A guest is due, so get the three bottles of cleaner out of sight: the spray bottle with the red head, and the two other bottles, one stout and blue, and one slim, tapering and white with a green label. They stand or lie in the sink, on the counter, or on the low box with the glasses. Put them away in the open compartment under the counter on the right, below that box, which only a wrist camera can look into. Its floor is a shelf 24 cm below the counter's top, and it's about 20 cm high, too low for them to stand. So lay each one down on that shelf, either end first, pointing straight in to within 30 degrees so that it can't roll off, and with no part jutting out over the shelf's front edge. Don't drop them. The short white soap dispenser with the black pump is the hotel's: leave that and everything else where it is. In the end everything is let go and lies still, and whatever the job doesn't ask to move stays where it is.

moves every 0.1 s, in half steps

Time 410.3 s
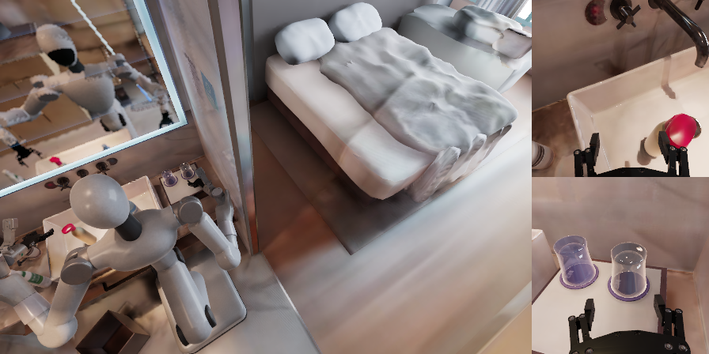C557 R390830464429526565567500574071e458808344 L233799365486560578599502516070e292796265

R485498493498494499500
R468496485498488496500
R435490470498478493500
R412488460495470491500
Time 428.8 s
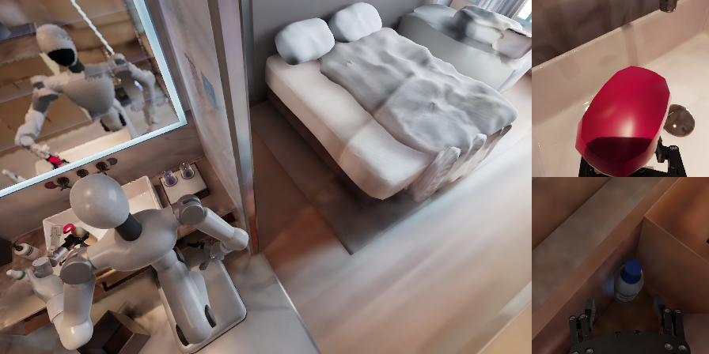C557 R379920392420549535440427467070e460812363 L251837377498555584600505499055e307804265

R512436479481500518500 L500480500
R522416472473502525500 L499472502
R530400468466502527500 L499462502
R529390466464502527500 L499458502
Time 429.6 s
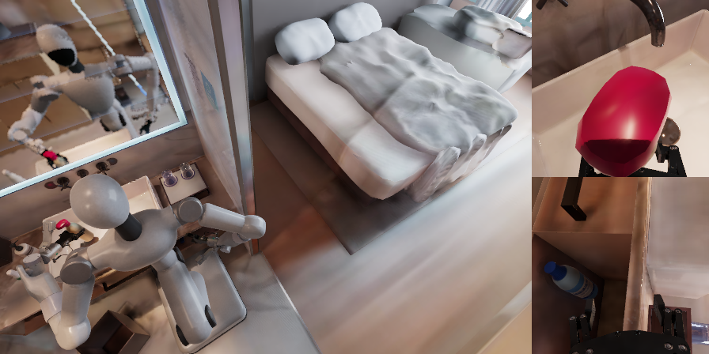C557 R384877387406527523476404514070e482788368 L254823378502554584600499498055e304803265

R488382531465504529500 L532462520509506482490
R480386542467504530500 L534474521509506479490
R470392555469504527500 L537488521508506476490
R464398563470504525500 L537494521510506475490
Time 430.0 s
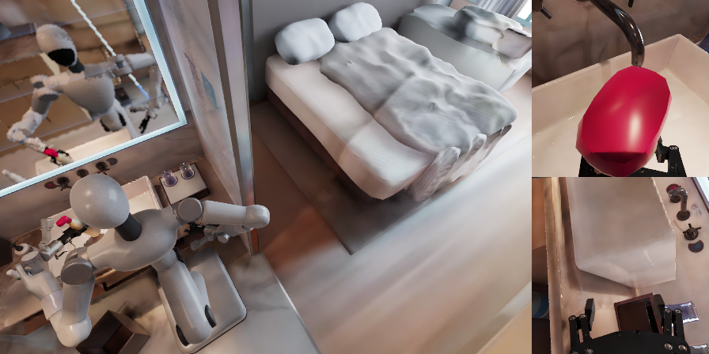C557 R379854398403512523497408539070e486779377 L261819382514548587598483494055e303805267

R457402565472506526500 L538498522510506475490
R451406566473506525500 L538500522510506475490
R444408563474504523500 L538500522510506475490
R437406558476504522500 L538500522510506475490
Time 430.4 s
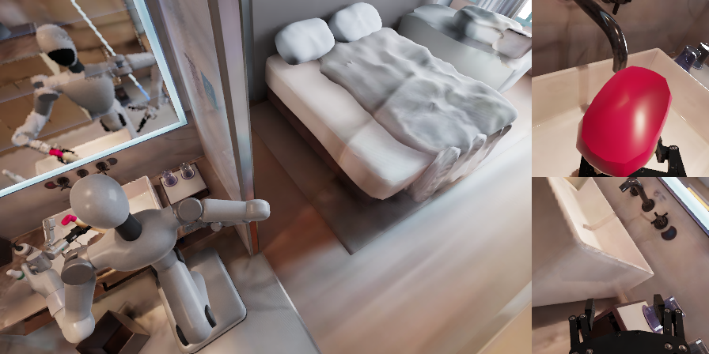C557 R369836412404501527515419557070e487777383 L269820386525539589594466488055e304808271

R430410544472504519500 L538500522508506476490
R425414535471500518500 L538500522507506475490
R412428515467496513500 L538500522508508473490
R402438502465494509500e478554493 L538500522510508475490
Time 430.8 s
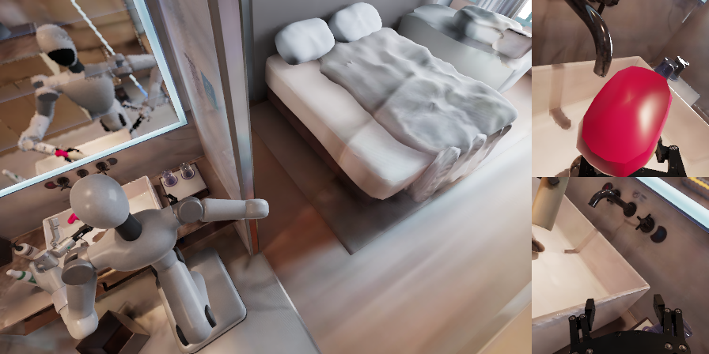C557 R354823417404500527521438575070e484781386 L276822390535530589585451483055e306811274

R395458482465490503500e468574485 L537500521508506476490
R394474473463488499500 L536498518508506476490
R393488462462486496500 L532496517507504478490
R391494458462482493500 L528496516506504479490
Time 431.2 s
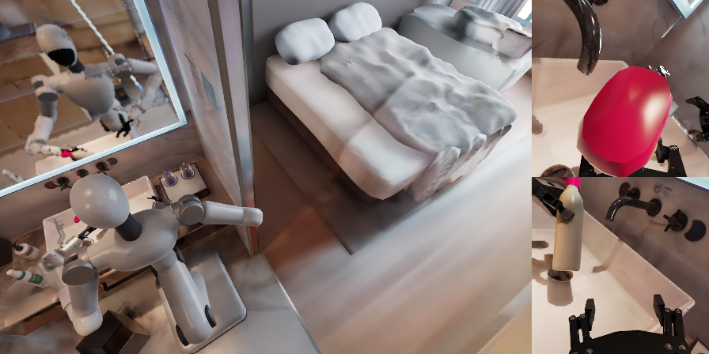C557 R333822410402512517511462592070e475797385 L283822394542520589576439478055e308814277

R394498453462480491500 L525496514505504484490e498502506
R399498454466480489500 L523496513505504486490e496500502
R412498457470482489500 L518498509504504488490
R424496464476482492500 L514496508505504491490
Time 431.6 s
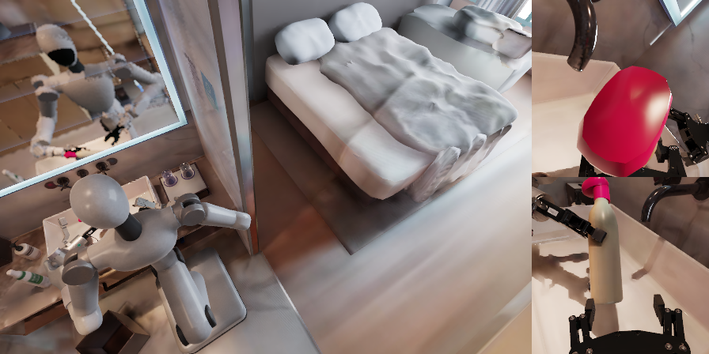C557 R316825401403525499495486599070e460811387 L286823396545515588570433475055e308814278

R445496473483486492500 L512492507503502492490
R459496481489492494500e449528504 L511492506505502494490
R479494488494496498500e471516495 L508492503
R491496495 L503492502
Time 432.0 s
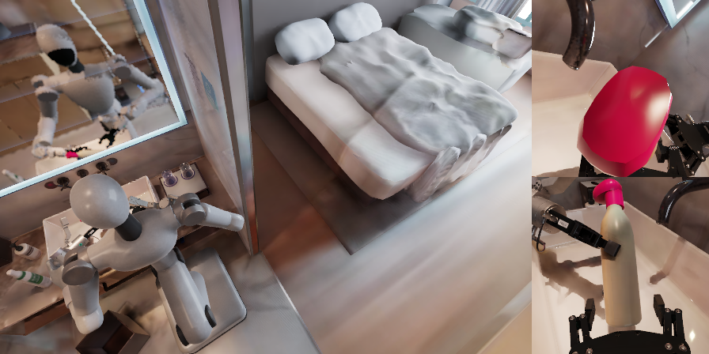C557 R309825398404528492490494599070e451816388 L288823396547512588568431474055e308815279

R498498499 L502492501
L502492501
R498496499 L502492501
R498496499 L502492501
R498496499 L502490501
R498496499 L502494501
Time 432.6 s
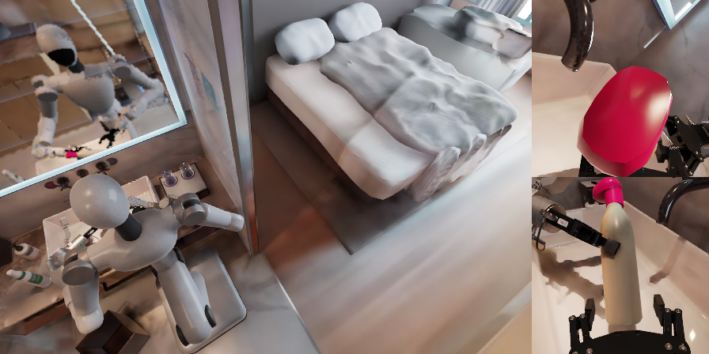C557 R309825398404528492490494599070e451816388 L288823396547511588567431473055e308815279

R498496499 L502496501
L502496501
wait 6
R488506499502498501500
R475510496
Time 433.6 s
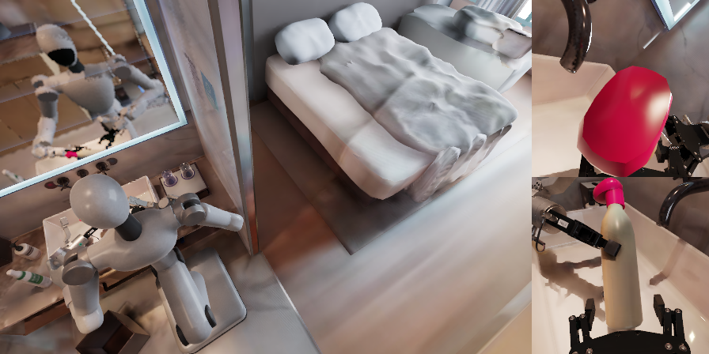C557 R308825398404527492489493599070e449817389 L288822397547511588567431473055e308815279

R459518494504498501500
R446522494
R446520494
R451518495
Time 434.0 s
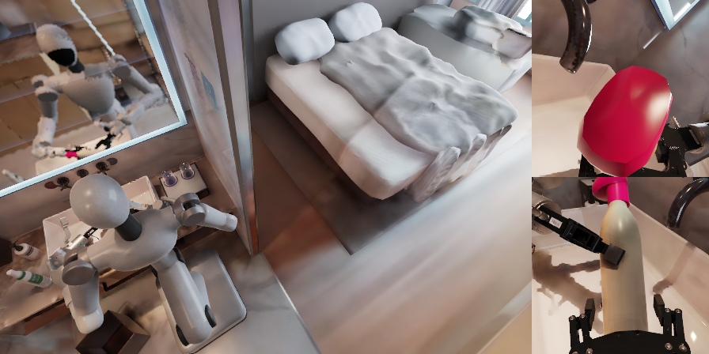C557 R298829397404528491488491599070e441820389 L288822397547511588567431473055e308815279

R465514496
R476510499
R488504499500500500460
R496502499500500500460
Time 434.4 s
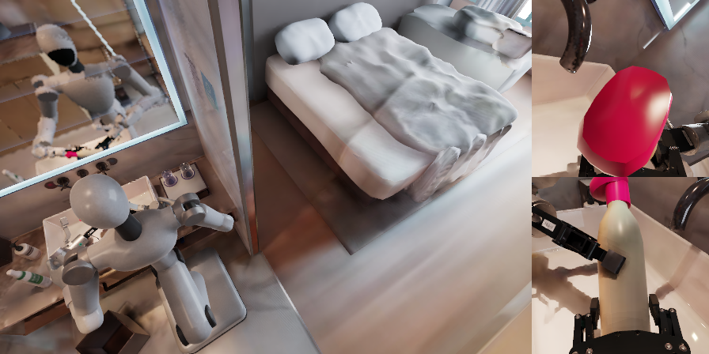C557 R294831397404527491488491599059e437822389 L288822397547511588567431473055e308815279

R498502499500500500460
R498502499500500500460
R498502499500500500460
R498502499500500500460
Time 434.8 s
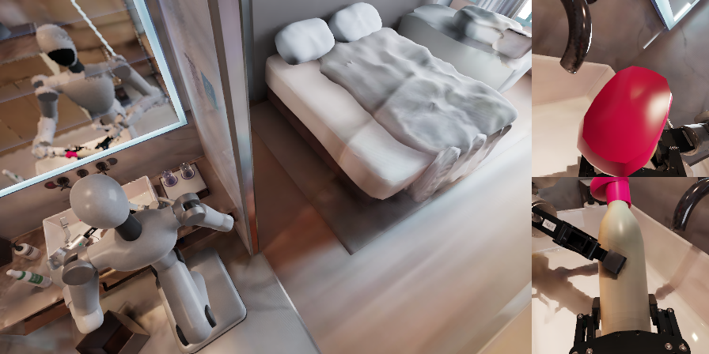C557 R294831397404527491488491599055e437822390 L288822397547511588567431473055e308815279

hold
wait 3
L501500498498500499516
L501500498498500499516
L500500500500500500514
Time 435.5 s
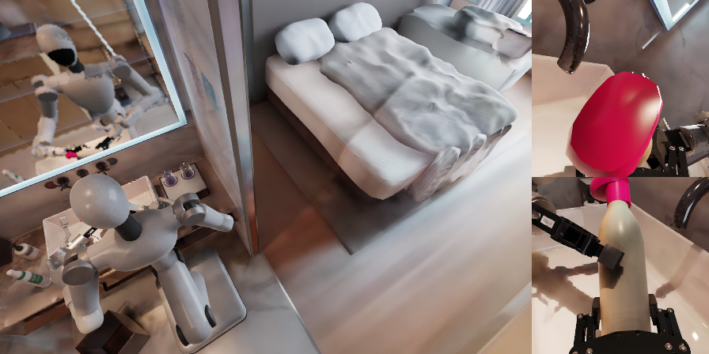C557 R294831396404528491488491599055e437822390 L288821397547511587567431472067e308815279

L497504500
L496506499
L496506499
L496506499
L488506486
L481506472
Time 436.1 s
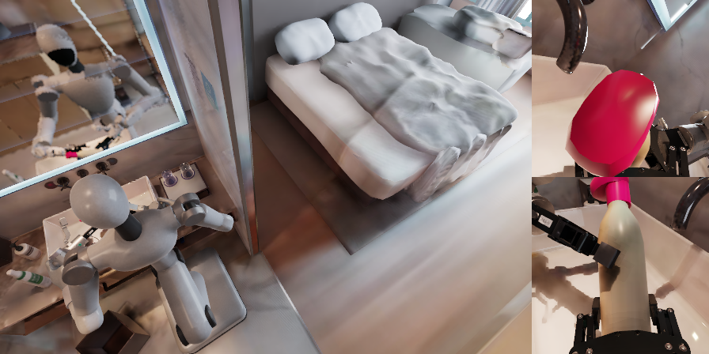C557 R294831396404527491488491599055e437821390 L288821395548510587566431472070e308814278

R517498514 L469506445
R535496527 L462504425
R568486533495498504490 L459508422e483450441
R592476526488496506490 L462508428e479446443
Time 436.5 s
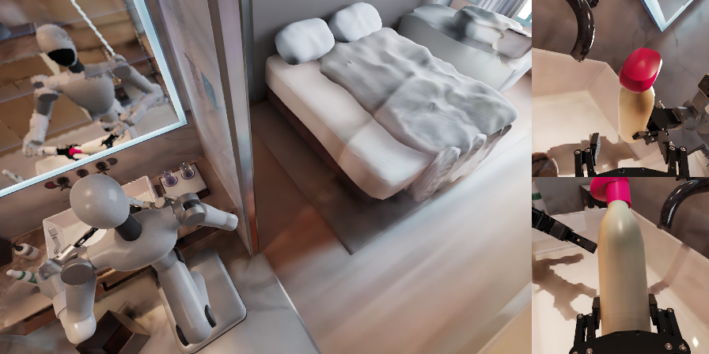C557 R303827401404524489487494599055e445818390 L282820382547509588566431471070e306808270

R611468508480494510490 L475512445
R617462487473490512490 L479510461
R618462472469488514490 L488506480
R616466468469490514490 L491506493e479472481
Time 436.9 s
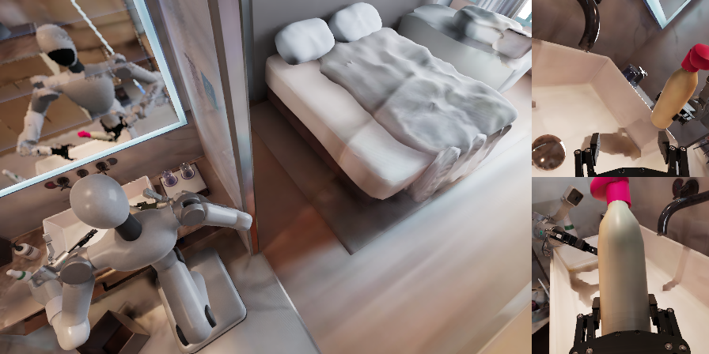C557 R325816398403508479480511597055e465807386 L279820375547510588567431472070e305803265

R613478462467490510490e590424456 L496504499e475468480
R611486455467488507490e579418457 L500512497
R608502455466490504490 L500508497
R608516455466492501490 L498506499
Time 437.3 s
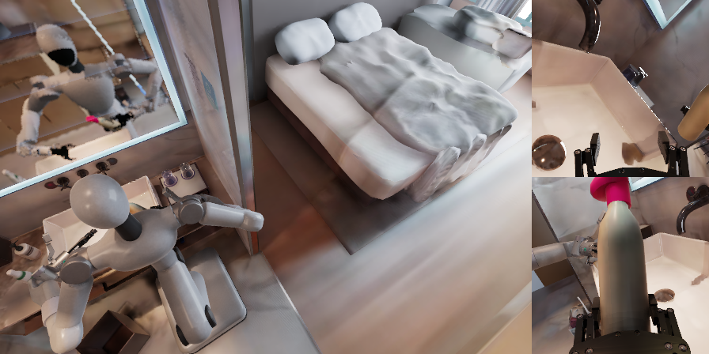C557 R346811391404494471471530591055e480792379 L279821375547510588567431472070e302799263

R612544458467494497490 L497504498e485480491
R612562460468496493490 L496504499e481476488
R609582463470500487490 L500510497
R605590465474502485490 L498508499
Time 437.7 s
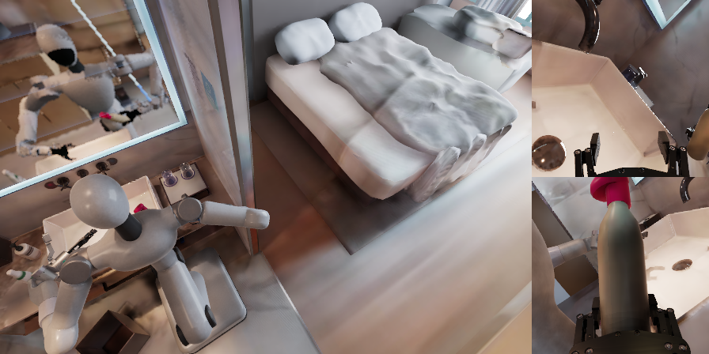C557 R368823384405492471471549582055e487779374 L279821375547510588567431472070e300796261

R601596462475504483490 L498506499
R596598461476504482490 L497506500e485482493
R588598455478506480490 L497506500e483478492
R585598452480508480490 L500510497
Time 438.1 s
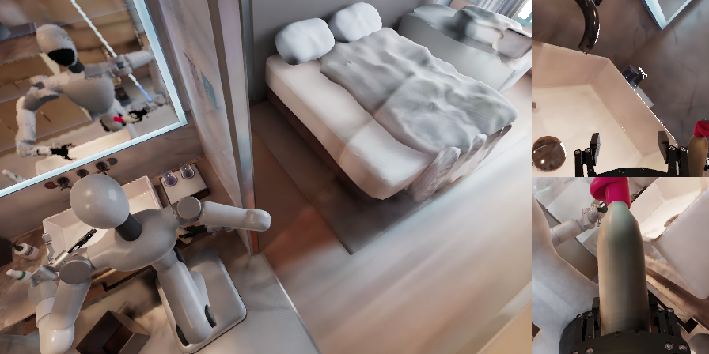C557 R386842376403500475481563575055e488776370 L279820375547510588567431472070e298794261

R580600446479508478490 L497508498
R576604445477508477490 L497506498
R567606446478510476490 L497506498
R559608450480512474490e488528483 L498504499e486484495
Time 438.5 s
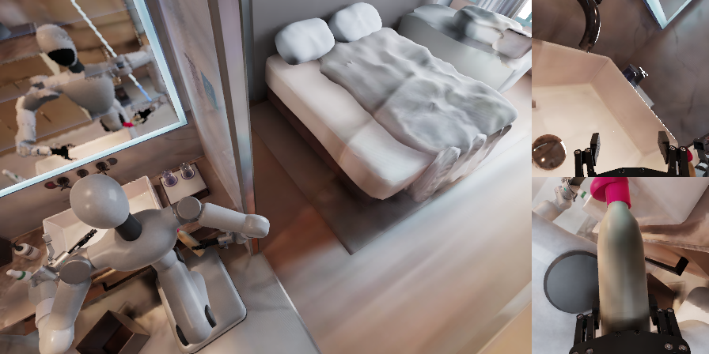C557 R400863366403513482497575566055e486779364 L278821375547510588567431472070e298794260

R550614455478514473490e484536485 L497504500e485482493
R545618462479514471490 L498508499
R529622479478518473490 L498506499
R517624491476522472490 L497506498
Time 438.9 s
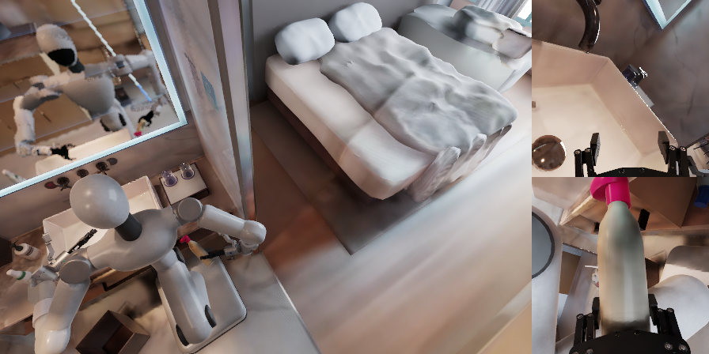C557 R408884360405528488517582555055e482786360 L279821375547510588567431472070e296792260

R492618527478526476490 L497506498
R475610549482530481490 L496506499e490486497
R462586565487528487490 L497504500e487484497
R459566562489524491490 L498508499
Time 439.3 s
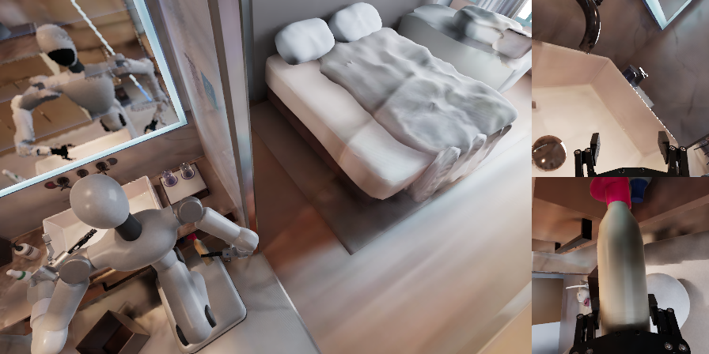C557 R404908370410543504541584536055e473800357 L278821375547510588567431472070e295790259

R468542551494516495490 L498506499
R475528539497510498490 L498506499
R490514520 L498506499
R498506506 L498506499
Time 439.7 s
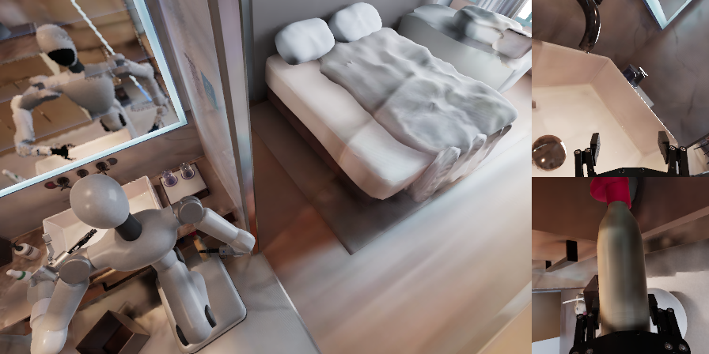C557 R400913376411544509544584532055e468804358 L279821375547510588567431472070e295790259

R504502498 L498506499
L498506499
L498504499
hold
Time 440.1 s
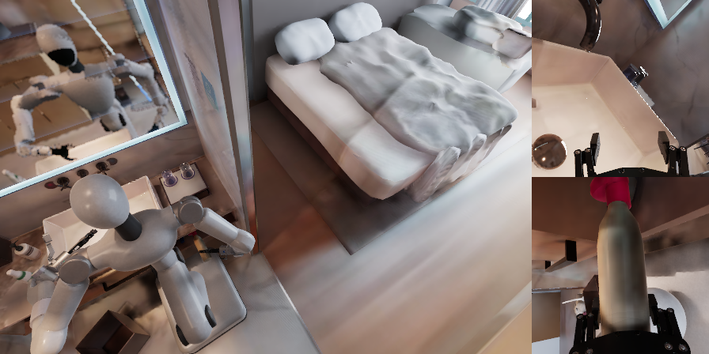C557 R400913376411544509545584532055e468805358 L279821375547511588567431473070e295790259

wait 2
R492510517498506499490
R484520533497510498490
R461532566497516498490
R447538588498518496490
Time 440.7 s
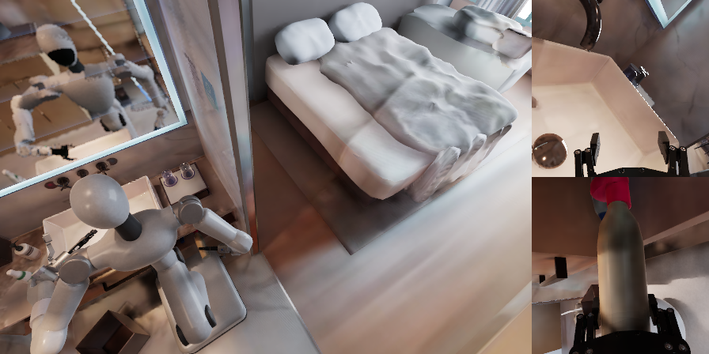C557 R398917382412547513548584526055e465807358 L279821375547511588567431473070e295790259

R432534607500520497490
R428528616500518497490
R425522616503514500490
R423516615504512501490
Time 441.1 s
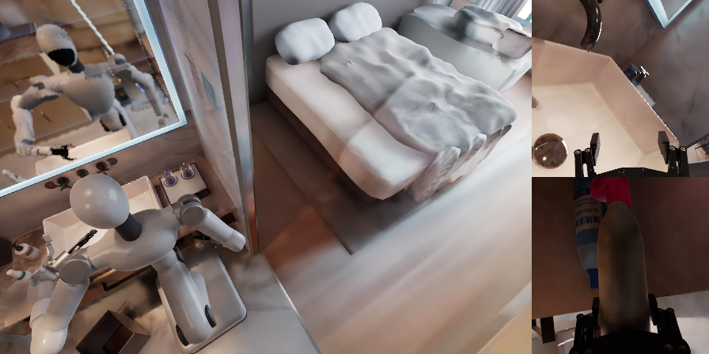C557 R383924405416549524554582519055e455816365 L278821375547511588567431473070e295790259

R434512595503508500490
R443508577
R458510554e456520524
R464510540e458518521
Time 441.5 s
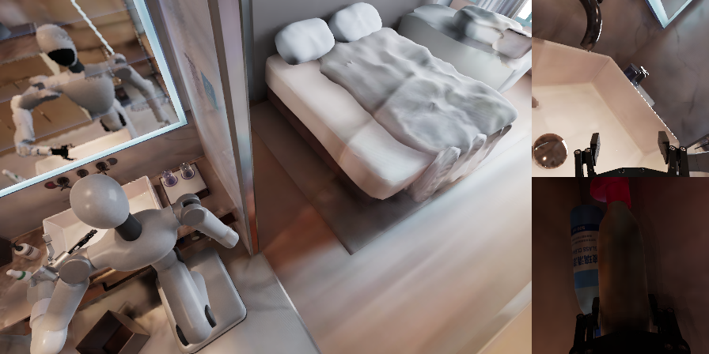C557 R374927419417549526555582519055e446821371 L278821375547511588567431473070e295790259

R472508529
R479508524
R487506513
R491502505
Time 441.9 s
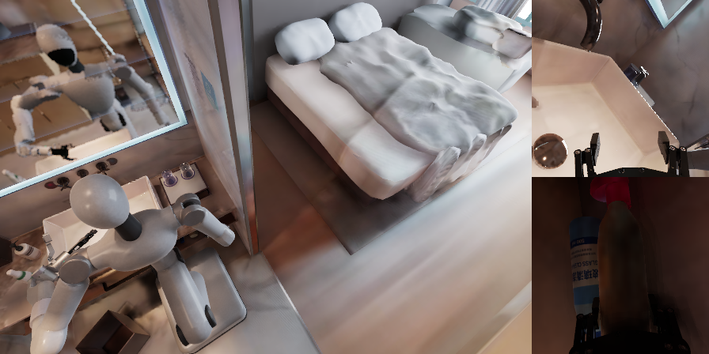C557 R371928423417549527554582518055e441822374 L278821375547511588567431473070e295790259

R496502499
hold
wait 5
R501500498500500500514
R501500498500500500510
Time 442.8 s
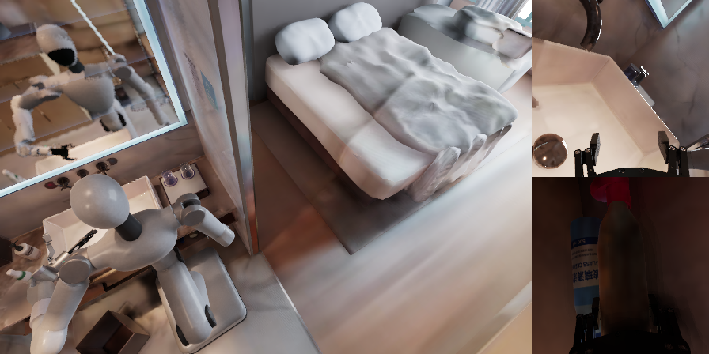C557 R370927423417548527553582519059e441823375 L278821375547511588567431473070e295790259

R501502498500500500508
R505506496
R505506496
R507506498
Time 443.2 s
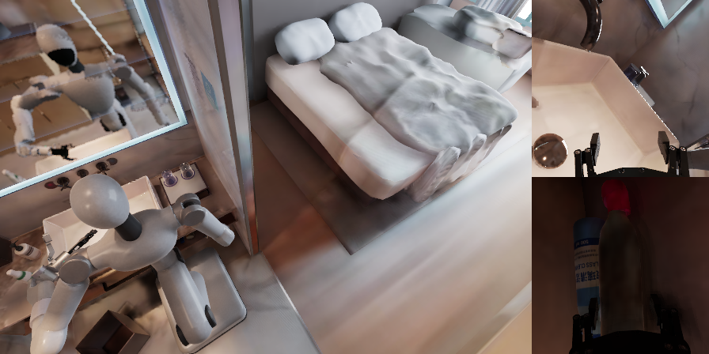C557 R370927423416547527553583519062e441822374 L278821375547511588567431473070e295790259

R516502492
R524496488
R543492470
R558488459
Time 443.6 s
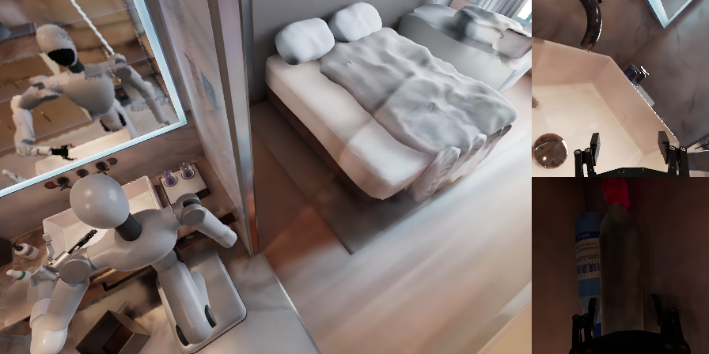C557 R373926419416548527553582519063e445821371 L278821375547511588567431473070e295790259

R577490433497502498508
R590490420494502498508
R587496424494502498505
R577498441
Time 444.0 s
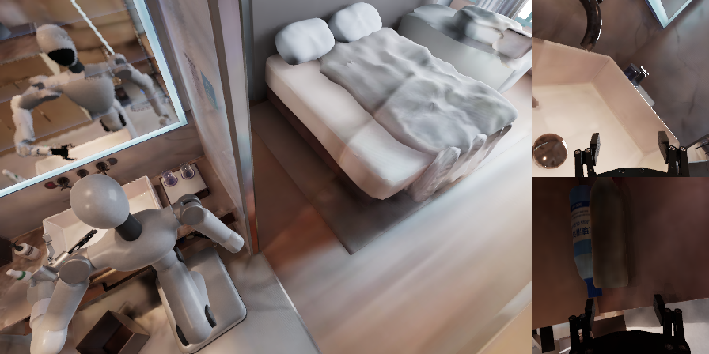C557 R388924405417549526554583517070e455816363 L278821375547511588567431473070e295790259

R556492467501500498500
R542490485506500499500
R522490497
R514498498
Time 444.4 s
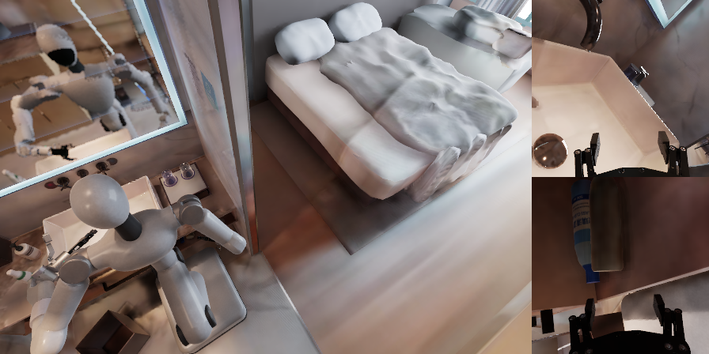C557 R393922402417548527553582519070e457814361 L278821375547511588567431473070e295790259

R509500502
R508500503
R508500503
R506498505
R506498505
R506498505
R508500503
R508500503
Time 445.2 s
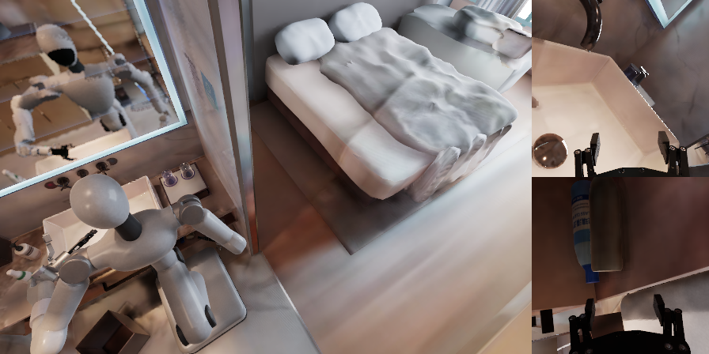C557 R394922402417548527554582519070e458814361 L278821375547511588567431473070e295790259

R506500502
R506500502
R504500501
hold
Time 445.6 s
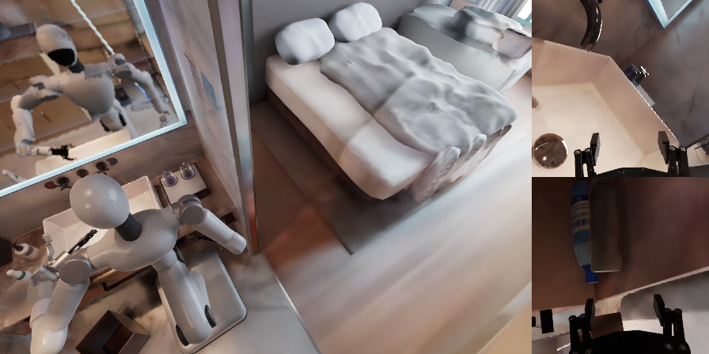C557 R394922402417548527554582519070e458814361 L278821375547511588567431473070e295790259

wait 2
L486500489502496504500
L472498478504492508500
L447496454507484513500
L431494436508478519500
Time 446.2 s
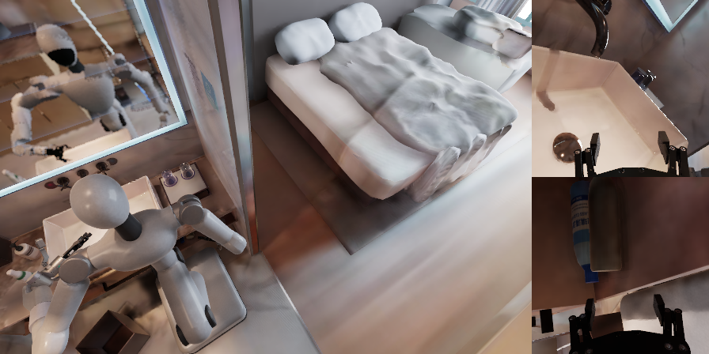C557 R394922402417548527554582519070e458814361 L271820369539511591574438476070e298788256

L417494418507472523500
L412492408509470525500
L409496402508466526500e544482476
L411498400506466528500e539482479
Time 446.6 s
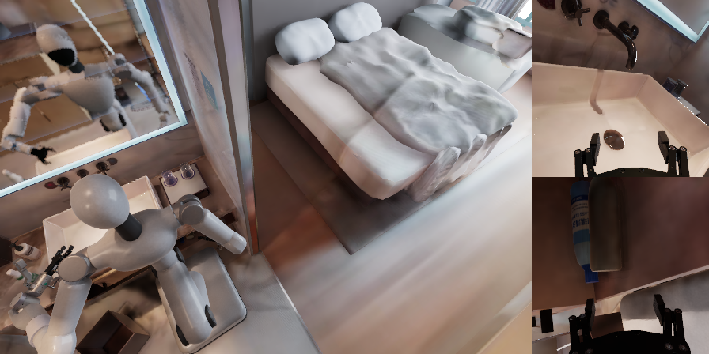C557 R394922402417548527554582519070e458814361 L253819350516511598589455490070e307786252

L415506398503466525500
L417510398504464524500
L420518397503464522500
L421522396502464524500e520508500
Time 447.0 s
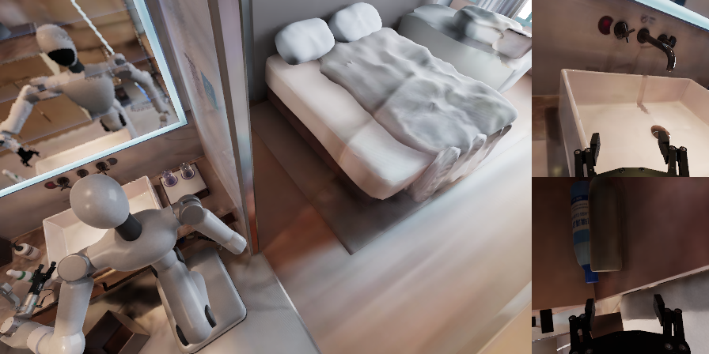C557 R394922402417548527554582519070e458814361 L236822330490509599595471512070e314788251

L422530401502464524500e511514506
L422540404502462524500
L422556427502462524500
L423570445502464524500
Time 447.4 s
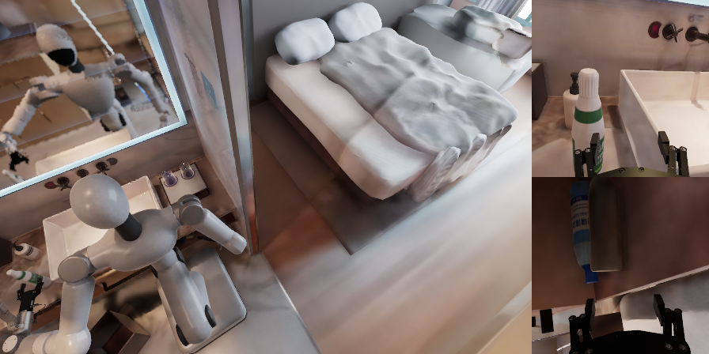C557 R394922402417548527554582519070e458814361 L219831312463505593592489537070e314793255

L437570477501472521500
L448566498501476516500e471542541
L467548507501484511500e475526529
L478534508499490507500
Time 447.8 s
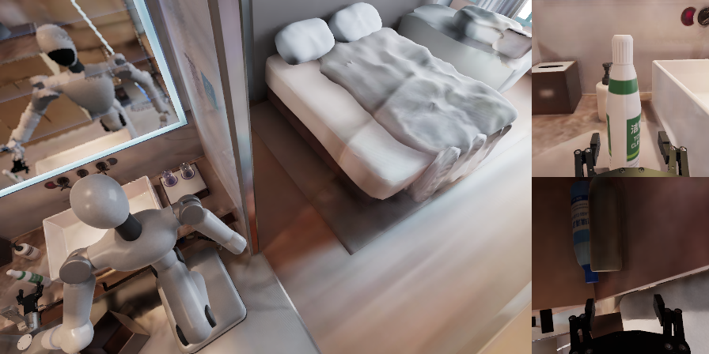C557 R394922402417548527554582519070e458814361 L210843310449500586586499551070e309801262

L488516506
L498506506
hold
hold
L496500512
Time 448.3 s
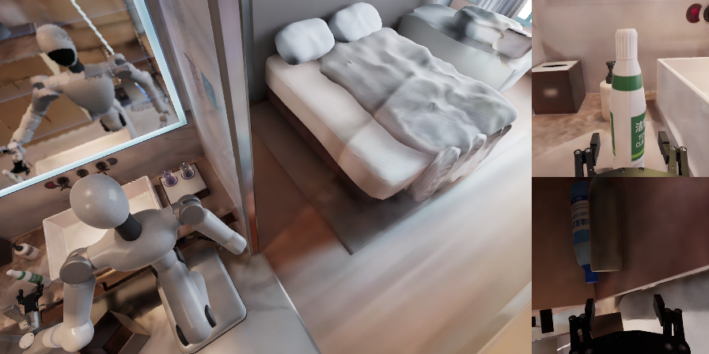C557 R394922402417548527554582519070e458814361 L209844311447500585585500553070e308802263

L490500520
L480498535
L474496546500502503500
L476494547
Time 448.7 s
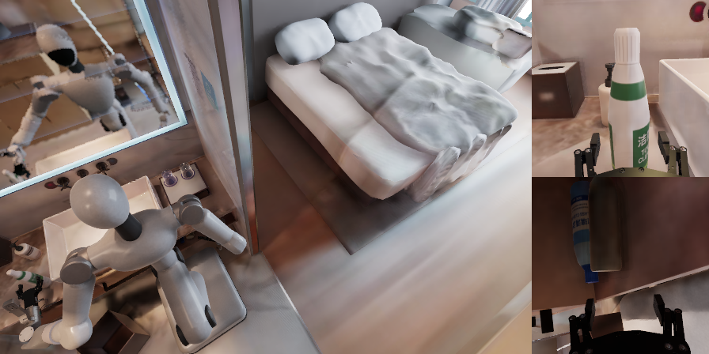C557 R394922402417548527554582519070e458814361 L205844317448500585585501552070e306803265

L478496541
L485498529
L488498521
L494498511500500500460
